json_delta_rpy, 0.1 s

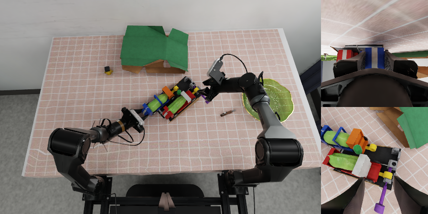R 382 -187 154, 34 55 -76, 84 -54 -2, 44. L 312 88 39, 54 -70 -47, 79 61 0, 32. Camera -6 1 915, 37 0 -93, -4 -100 -2

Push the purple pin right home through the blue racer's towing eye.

{"right": {"position": {"x": -4.9, "y": -5.8, "z": -6.4}, "rotation": {"roll": 0.4, "pitch": -0.2, "yaw": -2.7}, "grip": 0.43}, "left": {"position": {"x": -0.2, "y": -0.7, "z": -0.9}, "rotation": {"roll": -0.2, "pitch": 0.1, "yaw": 0.1}, "grip": 0.00}}
